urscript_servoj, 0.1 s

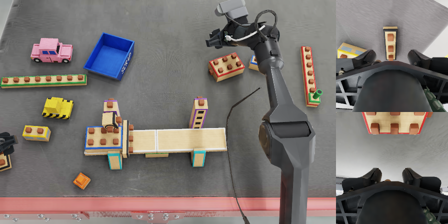R joints 0 141 -138 16 47 -26, 647 -219 100, 66 23 -71, -36 93 -3, 39. L joints 26 84 -52 -2 43 4, 296 408 62, 31 12 -94, -33 94 1, 61. Camera -6 -4 840, 46 -5 -88, -4 -100 3
servoj([0.0025, 2.4560, -2.4031, 0.2862, 0.8220, -0.4528]) # right
rq_move(139) # right
servoj([0.4507, 1.4706, -0.9129, -0.0268, 0.7507, 0.0749]) # left
rq_move(75) # left

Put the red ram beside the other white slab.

servoj([0.0027, 2.4866, -2.4212, 0.2914, 0.8626, -0.4463]) # right
rq_move(73) # left
